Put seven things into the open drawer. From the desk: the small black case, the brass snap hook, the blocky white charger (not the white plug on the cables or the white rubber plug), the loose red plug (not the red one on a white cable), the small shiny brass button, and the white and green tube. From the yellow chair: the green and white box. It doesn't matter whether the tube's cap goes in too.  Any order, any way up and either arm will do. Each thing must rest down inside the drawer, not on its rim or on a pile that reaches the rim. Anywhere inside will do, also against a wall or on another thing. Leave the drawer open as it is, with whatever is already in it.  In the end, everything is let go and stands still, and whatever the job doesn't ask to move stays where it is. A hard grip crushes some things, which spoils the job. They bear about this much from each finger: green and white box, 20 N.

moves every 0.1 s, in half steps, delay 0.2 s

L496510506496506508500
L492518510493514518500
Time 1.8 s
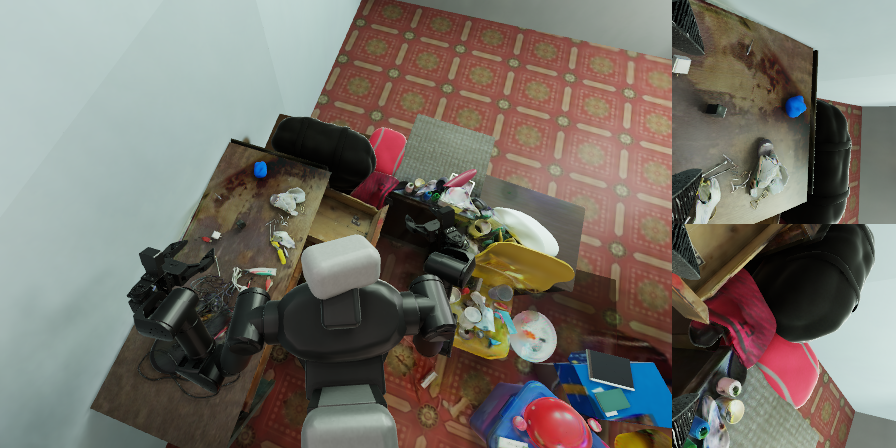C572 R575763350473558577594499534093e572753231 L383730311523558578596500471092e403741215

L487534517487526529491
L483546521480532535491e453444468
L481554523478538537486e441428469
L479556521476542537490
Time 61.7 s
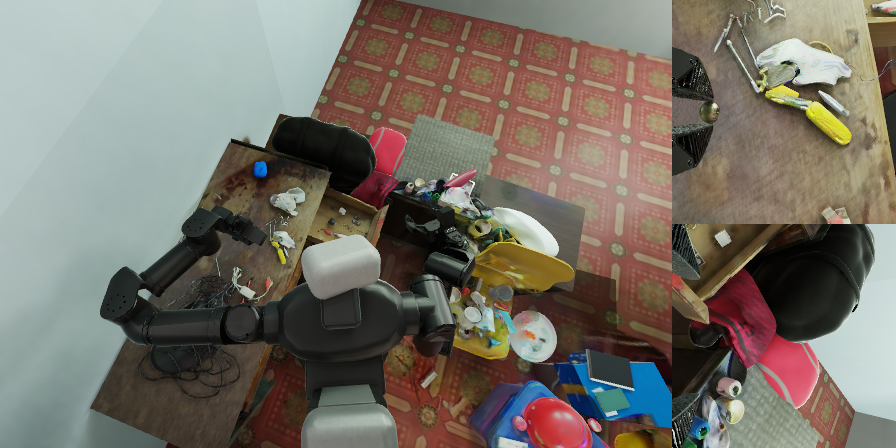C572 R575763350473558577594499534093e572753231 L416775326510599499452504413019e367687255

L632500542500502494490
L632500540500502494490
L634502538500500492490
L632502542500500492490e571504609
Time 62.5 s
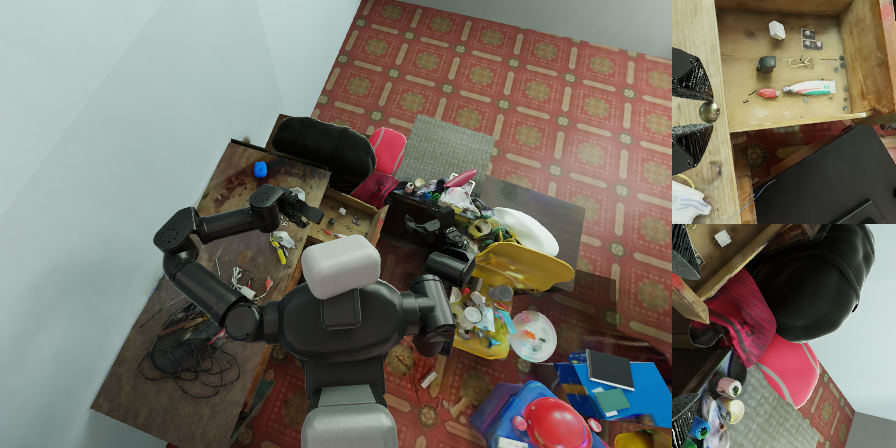C572 R575763350473558577594499534093e572753231 L472775344521598499454508412019e390693299

L621544534498498494490
L615568529500498494490
L587600514498498496490
L566618505498500496490
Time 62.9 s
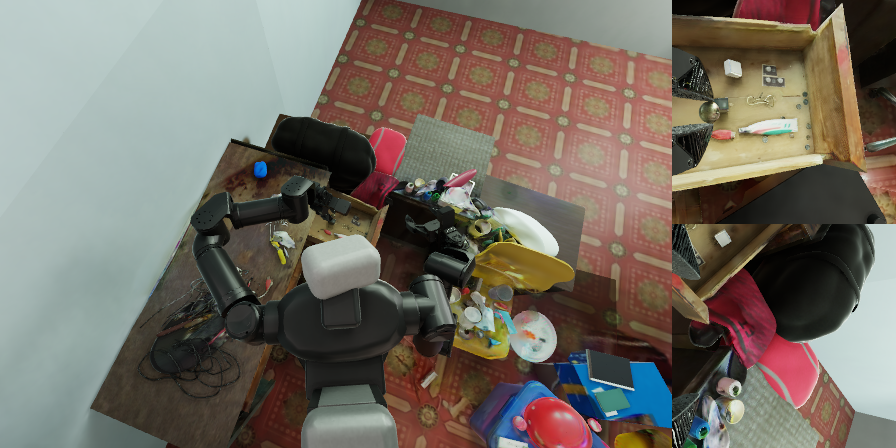C572 R575763350473558577594499534093e572753231 L497782351526597499455511411019e409701311

L546634496496498498490
L538636492
L534634492498498498490
L534630492
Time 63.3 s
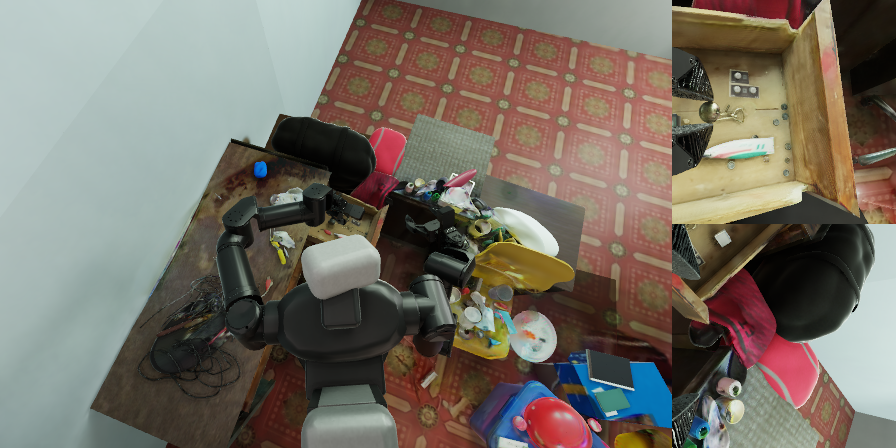C572 R575763350473558577594499534093e572753231 L509807353529596499456512411019e423713312

L528624493
L530616493
L522588495
L512566495
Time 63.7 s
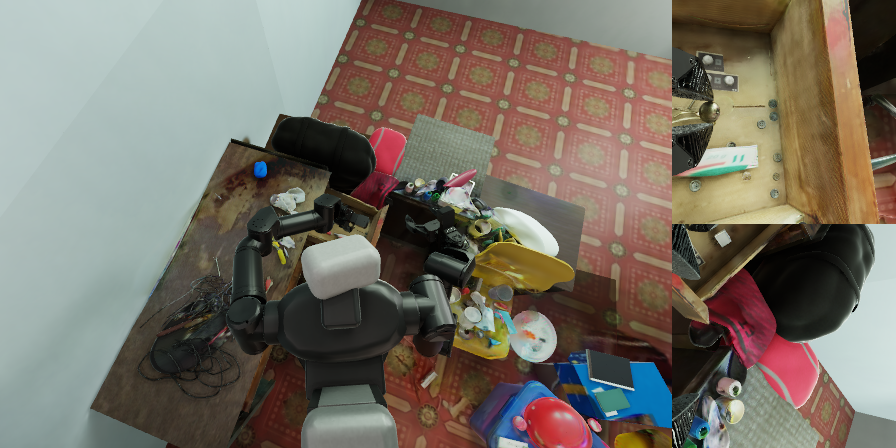C572 R575763350473558577594499534093e572753231 L517830352531595499456513411019e436725308

L508546500
L506538498
L504522498500500500514
L498512498500500500513
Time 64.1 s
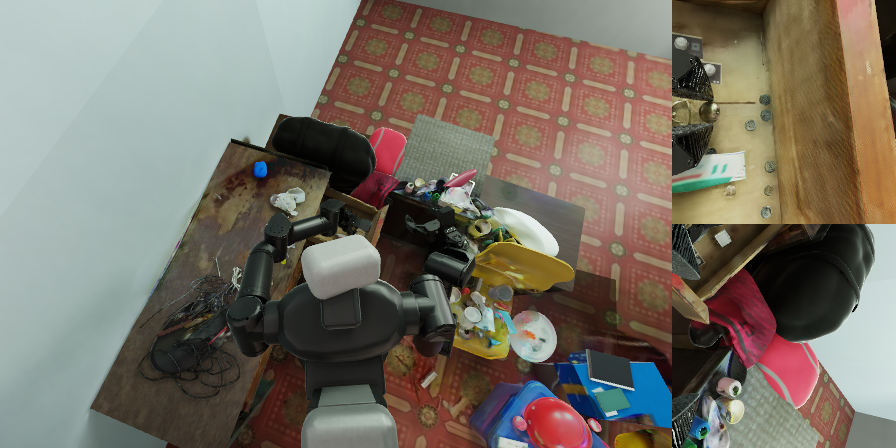C572 R575763350473558577594499534093e572753231 L519840352530595498457512411019e445729305

L496506500500500502511
L498504500500500502505
hold
L498502500
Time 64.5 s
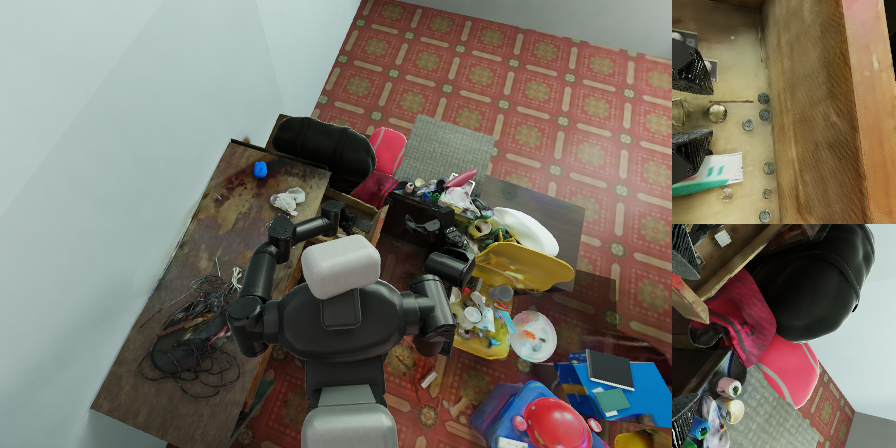C572 R575763350473558577594499534093e572753231 L520841351530595498456512411030e447730304

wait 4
R509514482498498496500 L492480502
R518528463494494490500 L486460501
R533554429489492483500 L480422505
R544568410487488477500 L476398505
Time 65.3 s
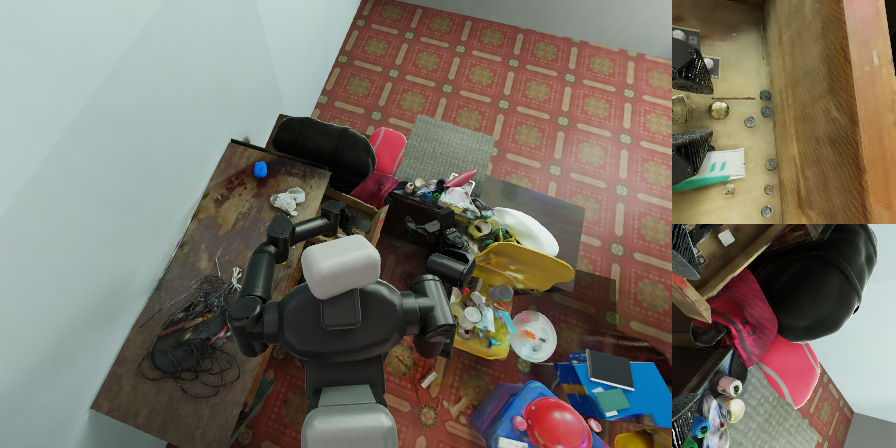C572 R577765347473560575593496536093e573751225 L518839351529596498457511411030e442728306

R549580396483488477492e529424385 L470376507
R551584392481486477492e539412392 L466368506502500500500
R555584388479484475490 L466362506502500502500
R555584388481486477493 L466360506502502504500
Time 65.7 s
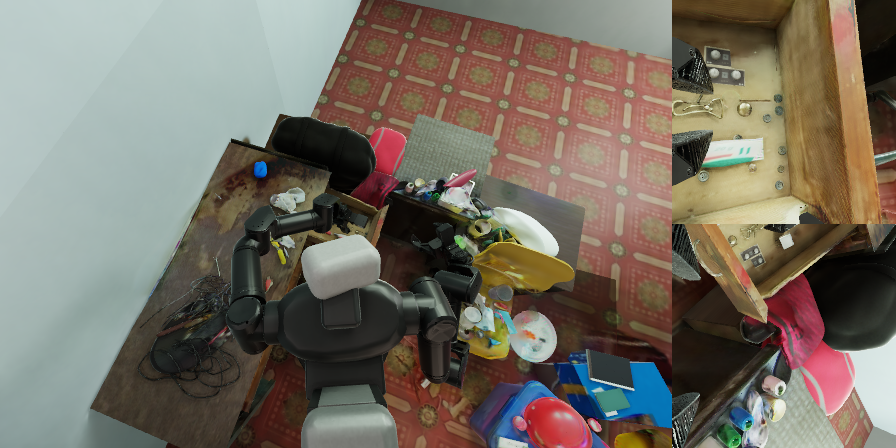C572 R585779330476570568587484547088e576739207 L510817351528596498457510410030e428719310

R553580390481484477493e531406433 L464362508
R553582388481484477495e543402444 L464362508502502504500e452434508
R553580388481480477494 L458366506502500506500
R551582386479482479495 L460366506504500504500
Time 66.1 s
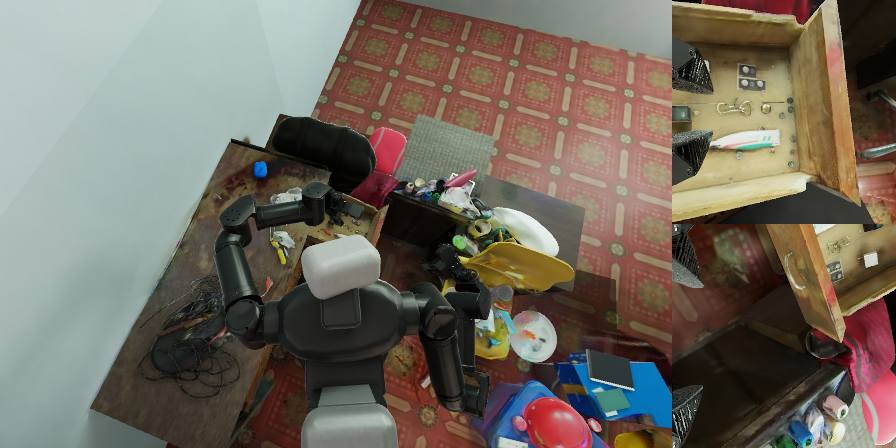C572 R595794309481580557577476559080e581723193 L502790352524597497456508410030e417705313

R553580390479482481493 L434382499504502506500
R549578392481480483495e542438492 L412396492504502510500
R549578392481480483493e546442498 L389432483503500512500
R547578386479480483495 L379458476503500514500
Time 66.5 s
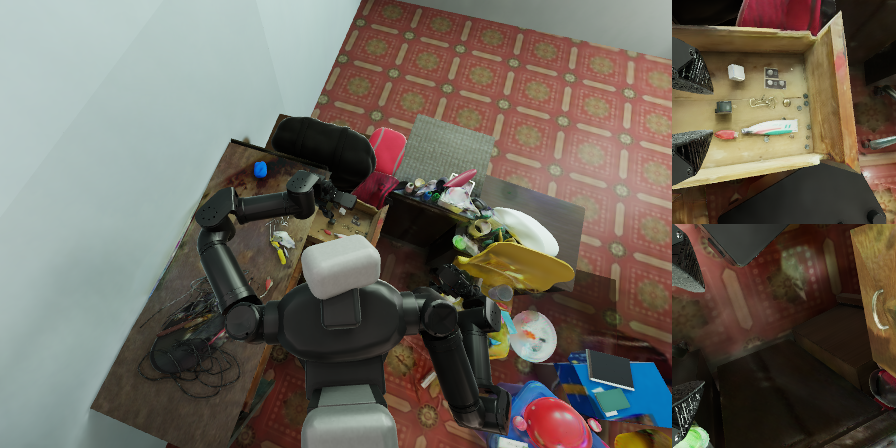C572 R605810289487589544564473572073e587711189 L488767351518598498455506411030e406693311

R545578390479480483493 L369484468501500516500
R545580394481480485495 L369492470501500514500
R543584400481480487494 L369502468501500514500
R543590402481480487500 L373504468501500514500
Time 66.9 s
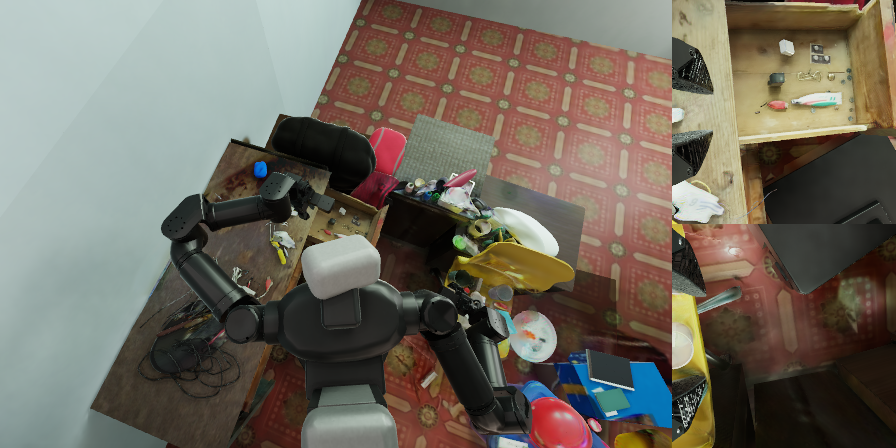C572 R614823270492594532550476583068e593705190 L466762346509600499455504411030e392685302

R538596416482482489500 L411514474500500510500
R536602424484484491500 L445524483500498506500
R531606437486484493500 L476518489
R529608443488486495500 L492506494
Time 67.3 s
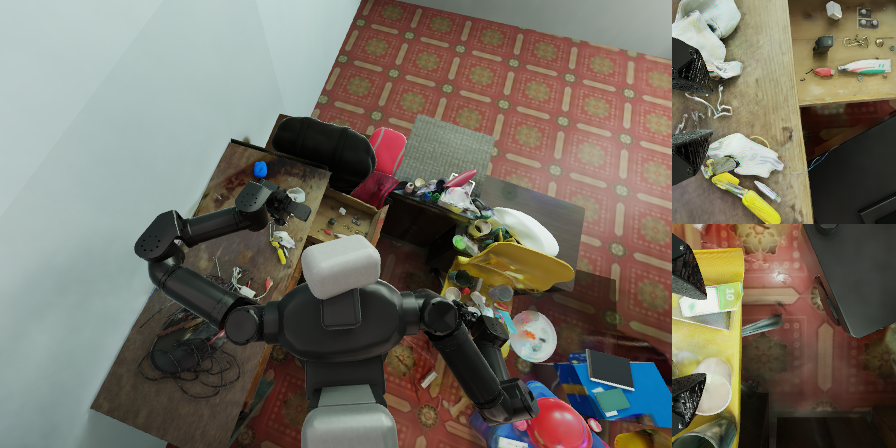C572 R624845249498598518535484592063e599710197 L444765341500600500455500411030e380683289

R520584465492492498500
R513562477494494498500
R504532492
R500510498
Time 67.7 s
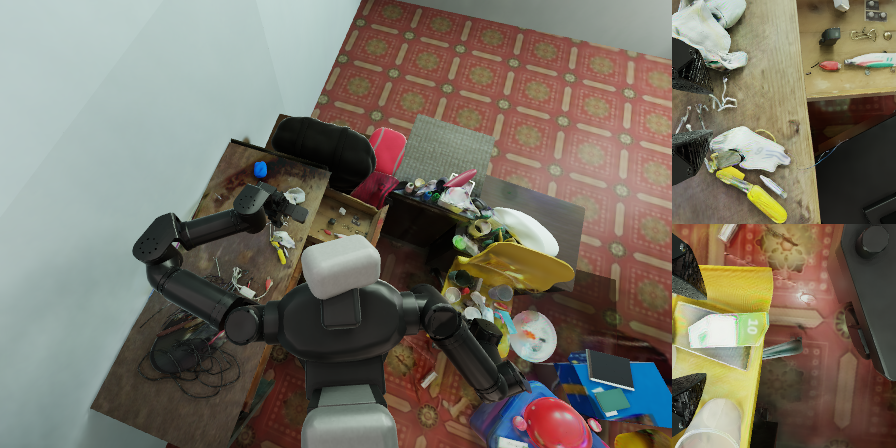C572 R628862241499599512527489596063e602719204 L443766341500600500455500410030e379684288

hold
hold
R494518504502500500495
R488536505502498500495
R484548505502498500494
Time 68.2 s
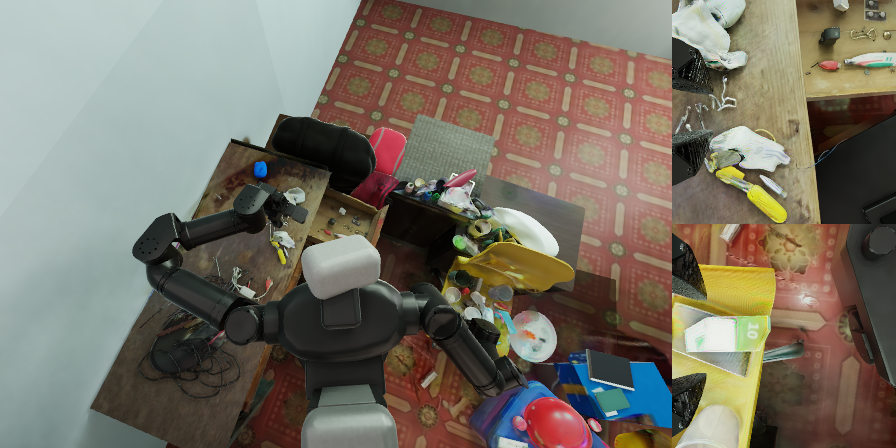C572 R629864240500599511527489596063e602722207 L443766340500600500455500411030e379684288

R486552507
R490548506
R494542508
R498532506
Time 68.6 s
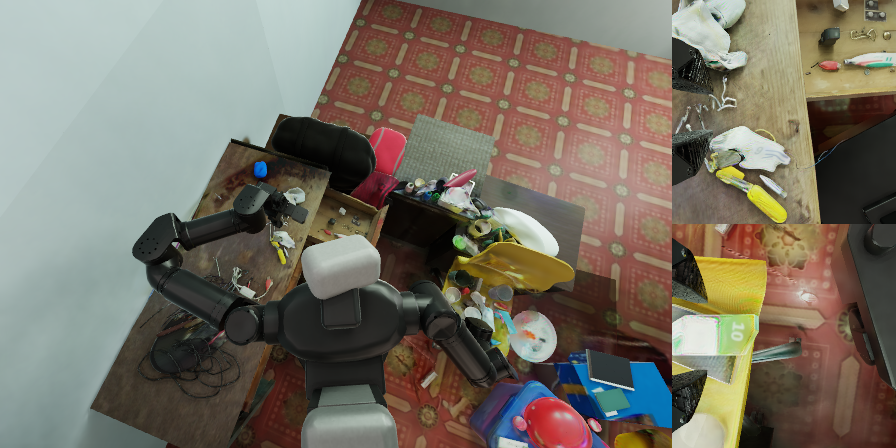C572 R626874242500599513526488596057e600730213 L443766340500600500455500411030e379684288

R498524504
R498512502500498500495
R498504500500498500495
R498502500500500500490
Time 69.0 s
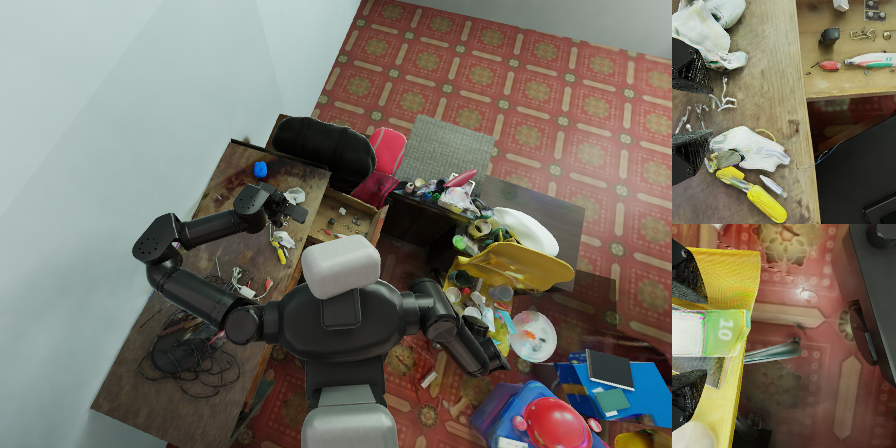C572 R626879242500599513525488596056e599734218 L443766340500600500455500411030e379684288

R498500500500500500490
R498500500500500500490
R498500498500500500490
R500500498500500500490
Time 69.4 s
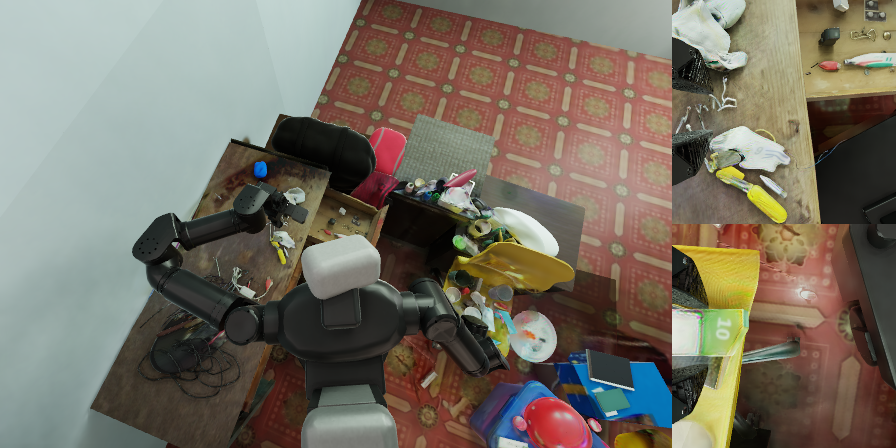C572 R626879243500599513525488596045e599734218 L443766340500600500455500411030e379684288

R500500498500500500490
R500500500500500500490
R500500500500500500495
R500500500500500500495
